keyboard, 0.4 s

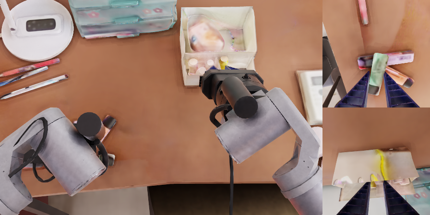R 129 802 383, -7 78 63, -100 -6 -3, 26. L -161 851 202, -11 97 20, 1 -20 98, 30. Camera 873, 0 94 34, 100 0 0

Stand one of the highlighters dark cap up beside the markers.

R> x2 L> x23
